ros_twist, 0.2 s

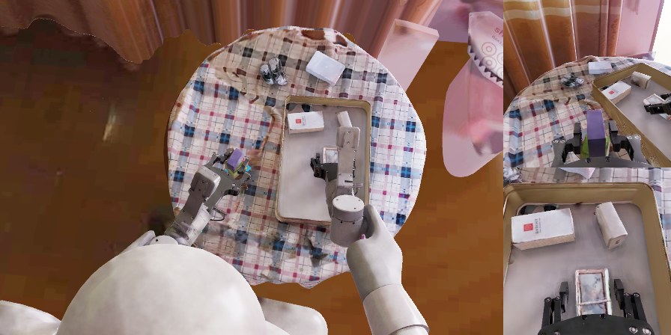R 507 -151 20, 70 12 -71, 17 -98 0, 58. L 426 56 126, 91 -33 -25, -34 -94 0, 35. Camera 73 -50 1295, 28 6 -96, 20 -98 0

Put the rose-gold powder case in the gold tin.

right_twist: {linear: {x: -0.003, y: -0.009, z: 0.024}, angular: {x: -0.02, y: 0.02, z: -0.03}}
right_gripper: {position: 0.058}
left_twist: {linear: {x: -0.022, y: 0.009, z: 0.012}, angular: {x: 0.00, y: 0.00, z: 0.00}}
left_gripper: {position: 0.036}
